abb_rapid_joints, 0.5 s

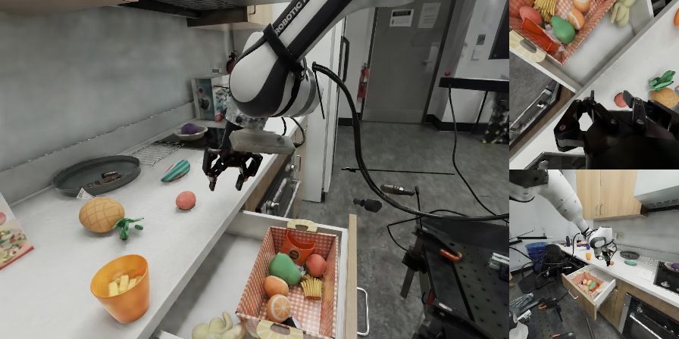R joints 11 23 -11 -117 27 155 18, 673 12 271, 31 13 -94, 59 75 30, 68. Camera 382 468 577, 37 -82 -44, -92 -40 -4
MoveAbsJ [10.7,22.7,-10.6,-116.8,27.0,155.3,18.2], vmax, fine, tool0;
g_MoveTo 67.8;

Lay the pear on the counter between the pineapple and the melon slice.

MoveAbsJ [18.3,13.8,-14.3,-133.3,11.8,162.5,16.5], vmax, fine, tool0;
g_MoveTo 67.4;
